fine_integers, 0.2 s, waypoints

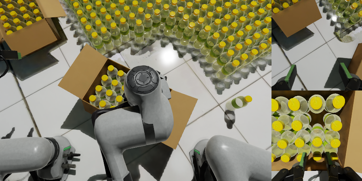R 190 -42 246, 3 2 -100, -45 -89 -3, 45. L 343 445 370, 44 -2 -90, 3 -100 4, 90. Camera 57 -47 925, 28 3 -96, 2 -100 -3
18958,-4215,24611,-30264,7289,-311,4530,34318,44541,37002,30314,645,7025,9026

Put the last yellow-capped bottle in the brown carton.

19286,-9673,29824,-30598,7396,51,4544,34318,44539,37002,30314,645,7025,9026
